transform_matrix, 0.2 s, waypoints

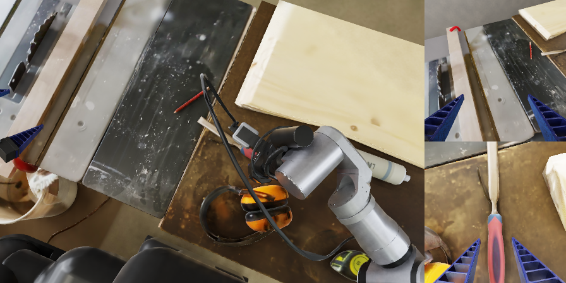R 365 -57 29, 8 33 -94, 97 -22 1, 52. L 239 419 206, 75 -30 -59, -37 -93 1, 103. Camera 197 -9 891, 18 8 -98, 38 -92 0
right matrix: 0.207 0.975 0.082 0.365 0.916 -0.222 0.334 -0.057 0.343 0.006 -0.939 0.029; gripper: 0.052
left matrix: 0.548 -0.366 0.752 0.239 -0.207 -0.930 -0.302 0.419 0.810 0.010 -0.586 0.206; gripper: 0.103

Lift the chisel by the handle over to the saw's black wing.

right matrix: 0.202 0.977 0.070 0.364 0.918 -0.213 0.335 -0.057 0.342 -0.003 -0.940 0.022; gripper: 0.047
